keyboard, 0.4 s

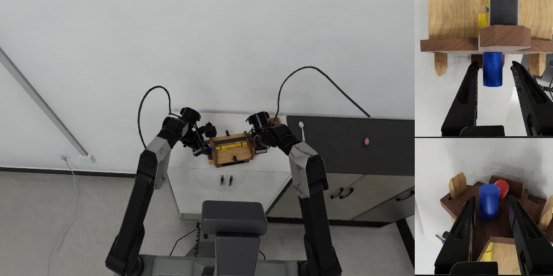R 205 850 551, -7 88 47, 16 47 -87, 34. L 2 851 516, 57 82 8, 20 -5 -98, 34. Camera 927, 0 83 56, 100 0 0

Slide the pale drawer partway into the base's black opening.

R> d7 r25 w15 i5 q11 l5 x6 L> a9 r19 s1
